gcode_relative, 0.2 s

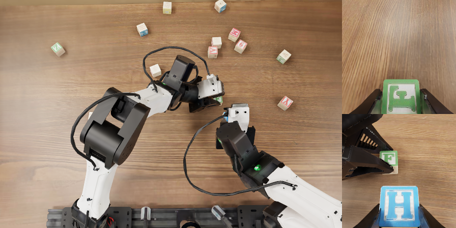R 272 -136 88, 77 2 -63, 3 -100 1, 29. L 365 -110 28, 4 -83 -56, -100 -6 2, 30. Camera 25 27 895, 32 1 -95, -1 -100 -1

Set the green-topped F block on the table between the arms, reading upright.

T1 G91 G1 X0.0 Y0.0 Z0.0 A0.0 B0.0 C0.0 S0.0
T2 G91 G1 X-0.6 Y-0.3 Z-0.1 A0.0 B-0.2 C-0.2 S0.0
